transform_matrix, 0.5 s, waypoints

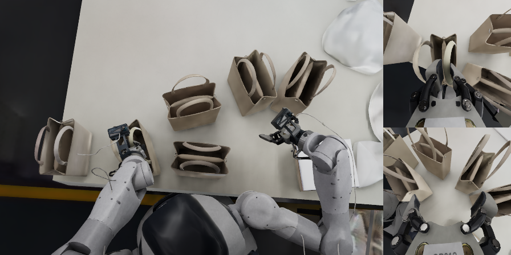R 252 -438 365, 76 33 -56, 40 -92 -1, 126. L 390 61 346, 61 -4 -79, -7 -100 0, 14. Camera 114 -61 1510, 20 -9 -97, -41 -91 0
right matrix: 0.521 0.395 0.757 0.252 0.212 -0.918 0.334 -0.438 0.827 -0.013 -0.562 0.365; gripper: 0.126
left matrix: 0.792 -0.068 0.606 0.390 -0.052 -0.998 -0.044 0.061 0.608 0.004 -0.794 0.346; gripper: 0.014

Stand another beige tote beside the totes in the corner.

left matrix: 0.793 -0.067 0.605 0.389 -0.050 -0.998 -0.045 0.061 0.607 0.005 -0.795 0.366; gripper: 0.000
